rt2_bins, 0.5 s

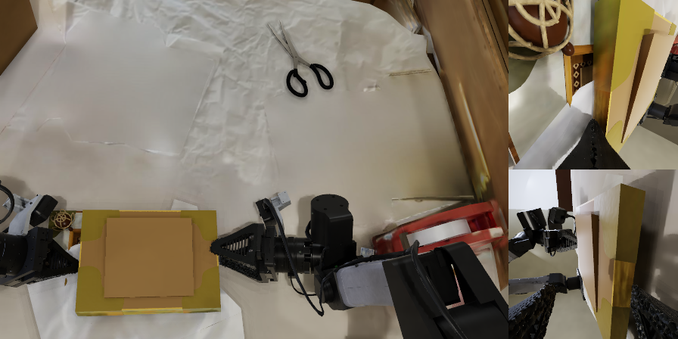R 240 -106 58, 14 95 -27, -2 -27 -96, 70. L 236 133 33, -1 -76 -64, 1 -64 76, 0. Camera 5 -12 857, 43 -18 -89, -8 -98 16

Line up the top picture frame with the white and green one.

0 129 133 138 143 121 130 65 128 125 131 125 128 127 255
